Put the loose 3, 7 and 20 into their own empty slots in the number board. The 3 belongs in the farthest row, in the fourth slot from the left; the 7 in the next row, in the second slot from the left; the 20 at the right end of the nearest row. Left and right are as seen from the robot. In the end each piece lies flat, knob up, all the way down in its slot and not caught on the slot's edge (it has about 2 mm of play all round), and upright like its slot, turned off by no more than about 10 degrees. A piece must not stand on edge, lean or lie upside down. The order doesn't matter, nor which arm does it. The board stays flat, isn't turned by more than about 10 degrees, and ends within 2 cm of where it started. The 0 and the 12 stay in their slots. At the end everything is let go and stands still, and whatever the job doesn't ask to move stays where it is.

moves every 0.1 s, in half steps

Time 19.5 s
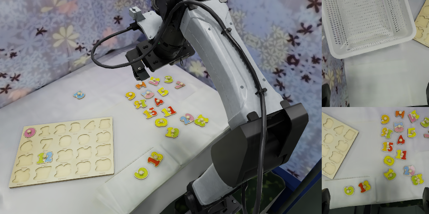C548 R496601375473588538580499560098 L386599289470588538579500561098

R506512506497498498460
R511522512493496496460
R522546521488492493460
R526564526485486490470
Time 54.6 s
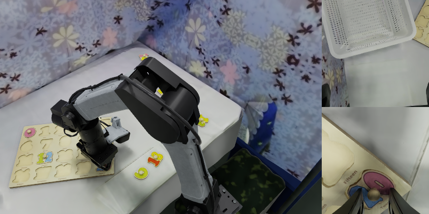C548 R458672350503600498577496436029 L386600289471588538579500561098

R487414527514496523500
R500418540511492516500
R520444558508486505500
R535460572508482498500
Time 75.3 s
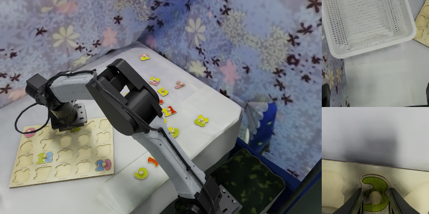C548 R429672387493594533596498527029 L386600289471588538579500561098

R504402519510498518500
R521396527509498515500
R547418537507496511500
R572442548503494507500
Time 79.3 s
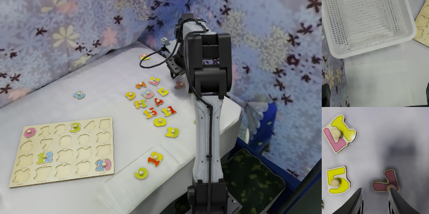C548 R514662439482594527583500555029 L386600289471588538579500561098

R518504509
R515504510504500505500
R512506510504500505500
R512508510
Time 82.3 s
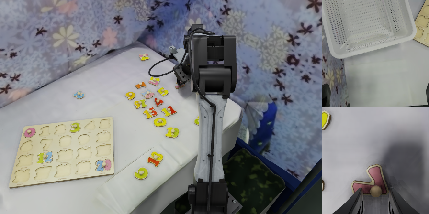C548 R521671440479594529583501555029 L386600289471588538579500561098

R501512498
R499512497
R499510497
R501508498
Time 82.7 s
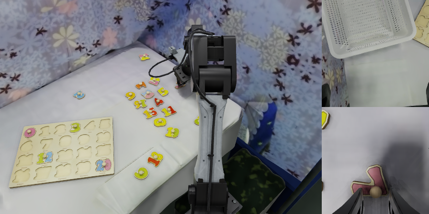C548 R521672440479594529583501555029 L386600289471588538579500561098

R499508497
R499508497
R500506500
R500504500
hold
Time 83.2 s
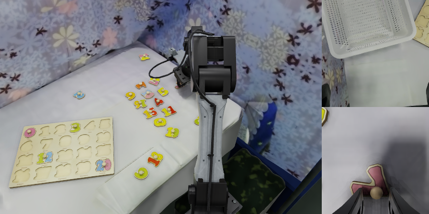C548 R521673439479594528583502555029 L386600289471588538579500561098

hold
hold
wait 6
R499498502500500500472
R499498502500500500472
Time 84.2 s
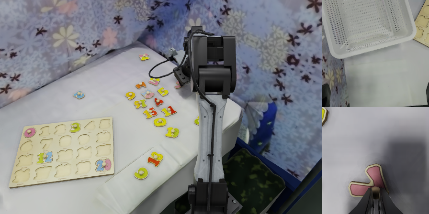C548 R521673439479594528583502555009 L386600289471588538579500561098

R499498502500500500492
R499498502500500500492
R499498502500500500492
R499454509510498499492
R499410516521498501492
R482402505521496501492
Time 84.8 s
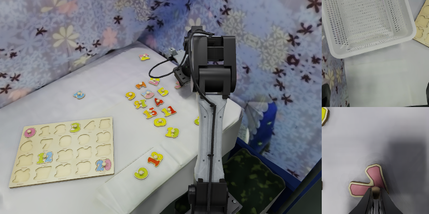C548 R521671439479594529583502556009 L386600289471588538579500561098

R465398495519492500492
R444412476514488500492
R424440459507484500492
R425462455503484499492
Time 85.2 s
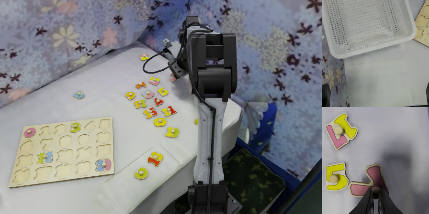C548 R514662437477592532580499560009 L386600289471588538579500561098

R427468451503484499492
R428466450503486499492
R422462448504484500492
R437462460506488502492
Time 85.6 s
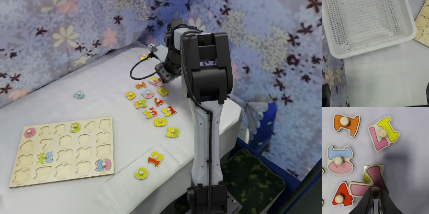C548 R502661430475592528574500568009 L386600289471588538579500561098

R440466460504490500492
R436468455504490500492
R423468449504488500492
R439468459504490500492
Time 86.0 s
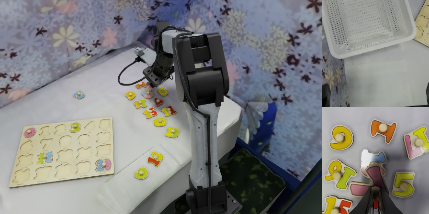C548 R492660423472593525568500574009 L386600289471588538579500561098

R442470461507492500492
R441472455506492499492
R429472448504490500492
R443472459504492500492
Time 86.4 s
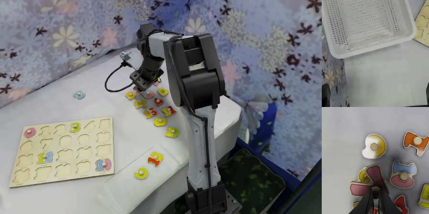C548 R481659417470593522562501579009 L386600289471588538579500561098

R446474461506492499492
R442476456506492499492
R430476446506490499492
R450474459506494499492
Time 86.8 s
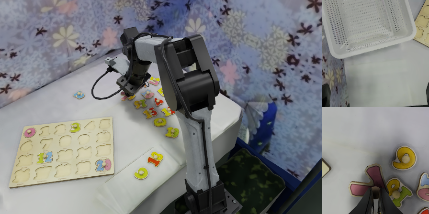C548 R472659411469593520556501583009 L386600289471588538579500561098

R453474463504494500492
R449474461504494500492
R437476453504492500492
R429476451506490499492
